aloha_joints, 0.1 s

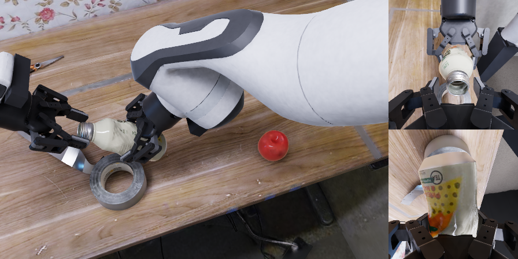R joints 3 3 22 -138 70 139 23, 443 67 194, 0 70 -71, -99 12 12, 57. L joints -5 2 11 -127 -45 103 77, 468 139 259, -19 -70 -68, -98 14 14, 54. Camera 53 57 891, 47 -17 -87, -34 -94 0
[-0.095, 0.041, 0.198, -2.216, -0.780, 1.801, 1.338, 0.64, 0.057, 0.057, 0.386, -2.410, 1.230, 2.425, 0.403, 0.67]

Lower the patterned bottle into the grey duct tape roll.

[-0.093, 0.040, 0.200, -2.216, -0.777, 1.792, 1.335, 0.64, 0.057, 0.057, 0.386, -2.409, 1.230, 2.424, 0.403, 0.20]
